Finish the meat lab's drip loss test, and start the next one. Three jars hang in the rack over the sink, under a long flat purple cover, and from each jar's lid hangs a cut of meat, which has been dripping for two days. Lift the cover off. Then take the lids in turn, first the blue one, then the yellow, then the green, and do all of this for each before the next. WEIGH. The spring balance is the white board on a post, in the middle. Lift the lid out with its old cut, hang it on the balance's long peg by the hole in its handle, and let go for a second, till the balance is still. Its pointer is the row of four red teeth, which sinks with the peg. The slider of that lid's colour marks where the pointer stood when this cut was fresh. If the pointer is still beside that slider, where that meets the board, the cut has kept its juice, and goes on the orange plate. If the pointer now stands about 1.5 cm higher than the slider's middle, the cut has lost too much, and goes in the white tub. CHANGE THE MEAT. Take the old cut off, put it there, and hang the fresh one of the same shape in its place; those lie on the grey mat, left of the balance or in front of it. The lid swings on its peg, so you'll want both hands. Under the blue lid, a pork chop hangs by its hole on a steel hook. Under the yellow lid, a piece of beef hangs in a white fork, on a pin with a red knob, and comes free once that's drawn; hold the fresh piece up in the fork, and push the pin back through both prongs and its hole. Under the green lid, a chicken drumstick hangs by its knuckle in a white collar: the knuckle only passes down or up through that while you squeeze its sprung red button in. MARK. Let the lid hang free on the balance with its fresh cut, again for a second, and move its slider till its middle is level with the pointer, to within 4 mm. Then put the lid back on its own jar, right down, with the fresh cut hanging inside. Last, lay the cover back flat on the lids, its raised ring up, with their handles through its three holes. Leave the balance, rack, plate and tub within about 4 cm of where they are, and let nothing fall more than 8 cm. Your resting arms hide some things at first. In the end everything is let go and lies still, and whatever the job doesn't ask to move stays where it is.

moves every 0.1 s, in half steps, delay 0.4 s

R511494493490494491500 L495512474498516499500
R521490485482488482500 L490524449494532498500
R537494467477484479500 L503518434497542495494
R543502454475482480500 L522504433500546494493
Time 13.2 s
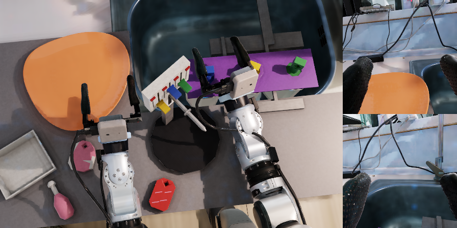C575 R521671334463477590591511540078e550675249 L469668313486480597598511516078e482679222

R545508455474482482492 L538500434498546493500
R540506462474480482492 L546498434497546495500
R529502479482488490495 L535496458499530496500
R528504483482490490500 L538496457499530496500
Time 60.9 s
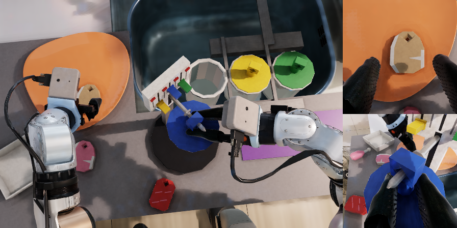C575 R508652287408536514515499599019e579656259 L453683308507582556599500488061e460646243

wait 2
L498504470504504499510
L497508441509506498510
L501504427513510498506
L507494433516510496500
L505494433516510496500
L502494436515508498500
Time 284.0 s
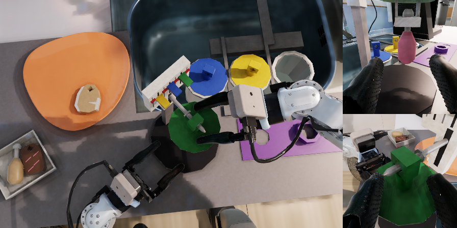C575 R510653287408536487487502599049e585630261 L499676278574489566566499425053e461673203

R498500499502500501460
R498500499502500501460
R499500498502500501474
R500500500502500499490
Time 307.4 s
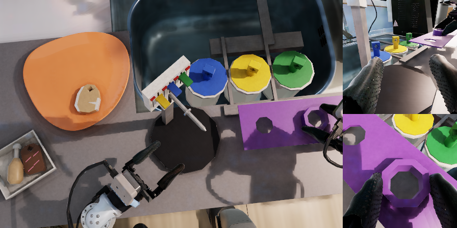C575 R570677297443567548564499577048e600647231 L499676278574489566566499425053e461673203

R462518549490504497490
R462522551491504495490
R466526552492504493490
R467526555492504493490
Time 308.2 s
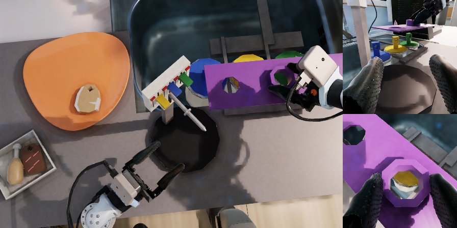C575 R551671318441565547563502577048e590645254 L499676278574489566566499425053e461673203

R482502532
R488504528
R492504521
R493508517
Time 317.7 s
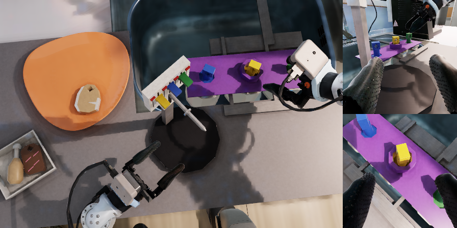C575 R554677320445570545565501576067e588646256 L499676278574489566566499425053e461673203

R498490501
R498490501
R499492502
R499492502
R499490502
R499490504
R499492504
R499492502
R498490501
R498490501
R498490501
R499490502
R499490502
R499494502
R499494502
R499494502
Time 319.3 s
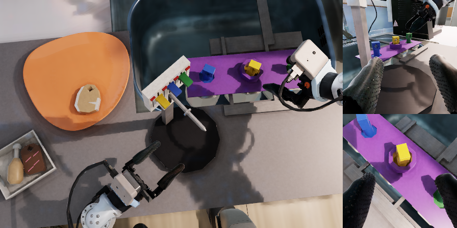C575 R554677320445570546565501576067e588646256 L499676278574489566566499425053e461673203

R499494502
R499494502
R499494502
R499494502
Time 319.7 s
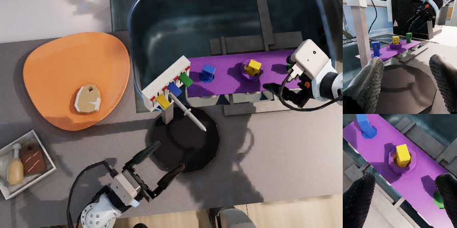C575 R554677320445570546565501576067e588646256 L499676278574489566566499425053e461673203

R499494502
R499494502
R499494502
R499494502
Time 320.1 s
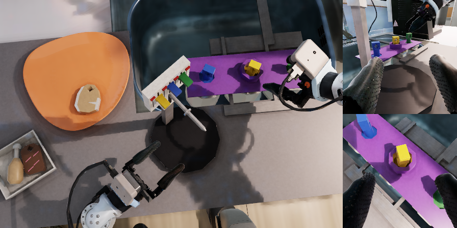C575 R554677320445570546565501576067e588646256 L499676278574489566566499425053e461673203

R499494502
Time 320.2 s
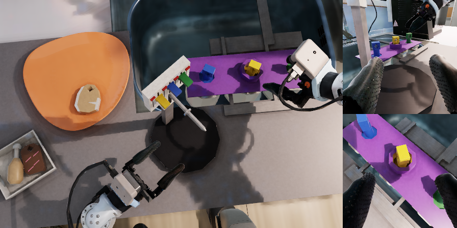C575 R554676320445570546565501576067e588646256 L499676278574489566566499425053e461673203

done
